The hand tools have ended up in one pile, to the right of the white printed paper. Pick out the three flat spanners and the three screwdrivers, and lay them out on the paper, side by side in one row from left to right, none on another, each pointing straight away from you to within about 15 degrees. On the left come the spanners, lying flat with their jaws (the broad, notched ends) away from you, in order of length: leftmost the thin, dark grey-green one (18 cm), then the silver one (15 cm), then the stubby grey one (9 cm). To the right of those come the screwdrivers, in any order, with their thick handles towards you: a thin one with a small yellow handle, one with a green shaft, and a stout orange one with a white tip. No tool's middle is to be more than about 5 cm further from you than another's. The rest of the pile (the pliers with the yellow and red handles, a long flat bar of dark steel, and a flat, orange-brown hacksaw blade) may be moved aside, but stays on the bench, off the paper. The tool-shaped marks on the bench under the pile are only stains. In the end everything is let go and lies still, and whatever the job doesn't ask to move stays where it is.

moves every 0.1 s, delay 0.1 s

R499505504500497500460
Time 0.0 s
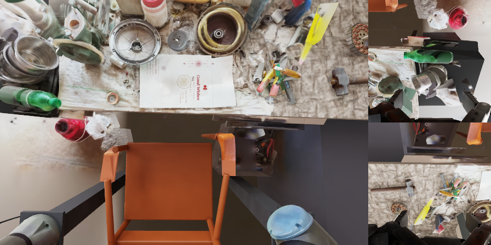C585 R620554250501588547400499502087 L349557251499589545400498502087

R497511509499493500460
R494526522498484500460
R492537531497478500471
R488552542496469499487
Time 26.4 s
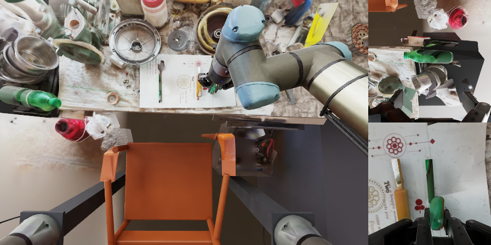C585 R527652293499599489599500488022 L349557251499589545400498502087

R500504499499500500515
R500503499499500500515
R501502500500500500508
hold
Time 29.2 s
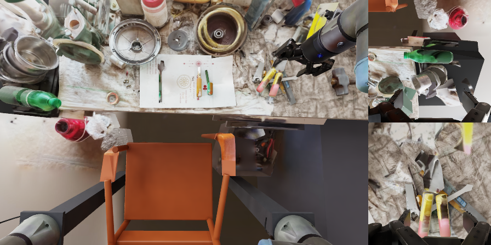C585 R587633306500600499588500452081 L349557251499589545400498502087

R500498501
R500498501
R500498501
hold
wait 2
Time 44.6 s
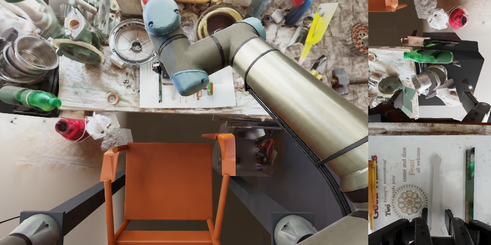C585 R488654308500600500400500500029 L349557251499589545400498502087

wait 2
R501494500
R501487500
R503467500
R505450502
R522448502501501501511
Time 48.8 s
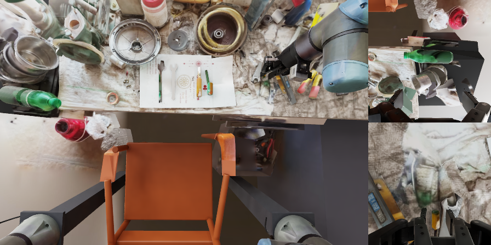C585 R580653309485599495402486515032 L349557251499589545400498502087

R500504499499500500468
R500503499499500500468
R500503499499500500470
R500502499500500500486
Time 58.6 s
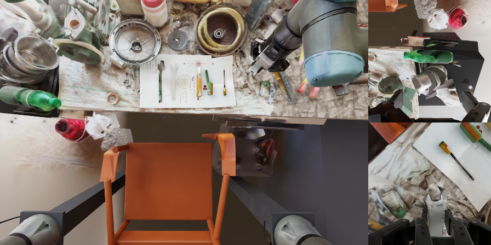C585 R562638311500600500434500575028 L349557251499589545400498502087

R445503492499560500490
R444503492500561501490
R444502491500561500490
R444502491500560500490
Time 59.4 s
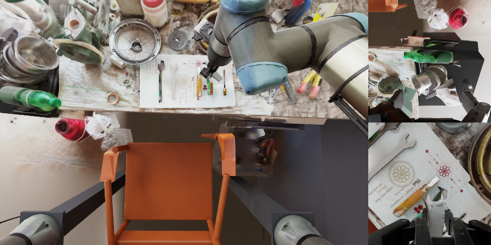C585 R521638305500600500574500567028 L349557251499589545400498502087

R448503492499556500490
R460516493499543500490
R469528495500533500490
R485538497500517500490
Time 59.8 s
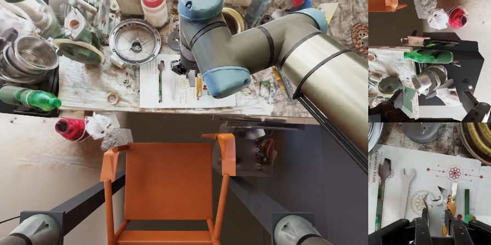C585 R504640303500600500600500509028 L349557251499589545400498502087

R492539497500509500490
R499531498
R500522498
R500511499
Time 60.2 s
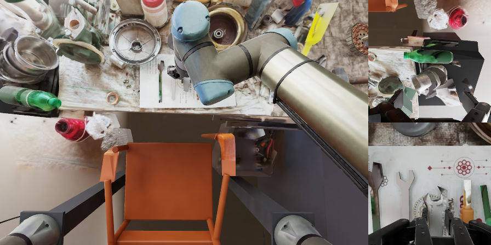C585 R501651303500600501600500497028 L349557251499589545400498502087

R500507498
R500504499499500500515
R500504499499500500516
R500504499499499500516
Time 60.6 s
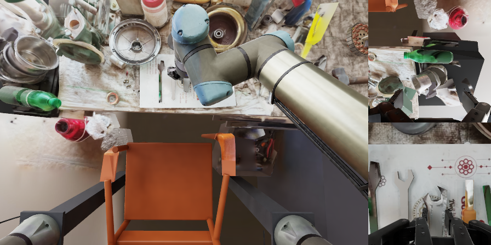C585 R501653303500600501600500497028 L349557251499589545400498502087

R500503499500499500508
R500503499
R500502499
R500502499
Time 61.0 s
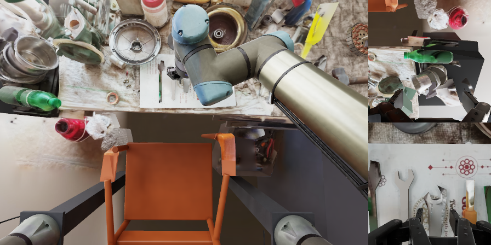C585 R501653303500600501600500498043 L349557251499589545400498502087

R500502499
R500502499
R500502499
R500502499
R500502499
R500502499
R500502499
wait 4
R500491500
R500483500
R503458500500500500540
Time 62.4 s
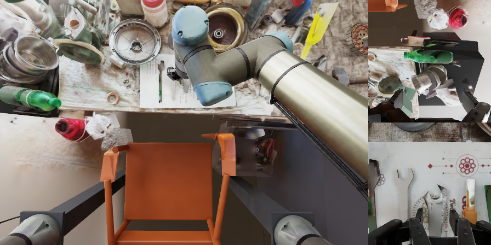C585 R501654302500600500600500498043 L349557251499589545400498502087

R505439501500500500540
R512428502500500500540
R516430502501500500529
R515447502501500500516
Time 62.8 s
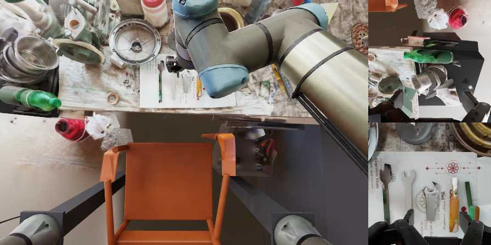C585 R504633302500600499600500498077 L349557251499589545400498502087

R511462501
R505483501
R503490501
R500497502
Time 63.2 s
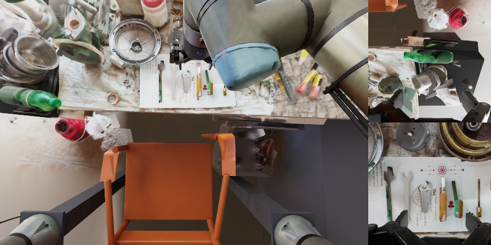C585 R507622302500600500600500498087 L349557251499589545400498502087

R500497502
R500497501
hold
hold
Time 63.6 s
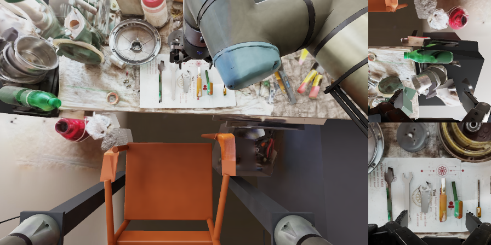C585 R507621302500600500600500498087 L349557251499589545400498502087

hold
hold
hold
hold
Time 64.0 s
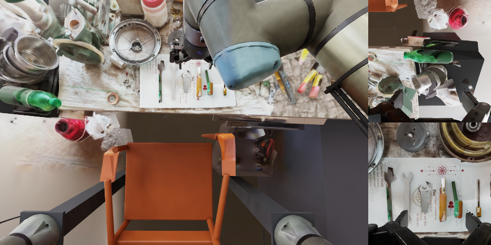C585 R507621302500600500600500498087 L349557251499589545400498502087

hold
hold
hold
hold
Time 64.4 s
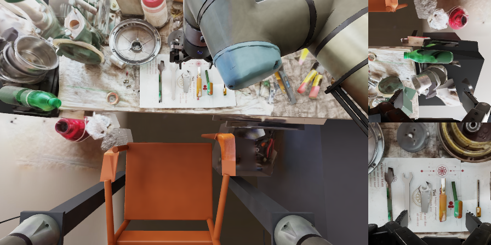C585 R507621302500600500600500498087 L349557251499589545400498502087

hold
hold
hold
hold
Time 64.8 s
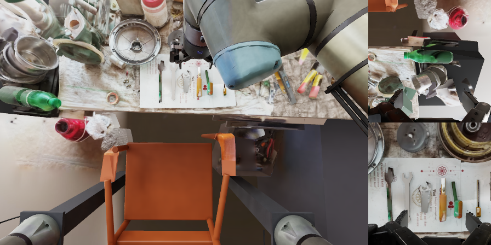C585 R507621302500600500600500498087 L349557251499589545400498502087

done
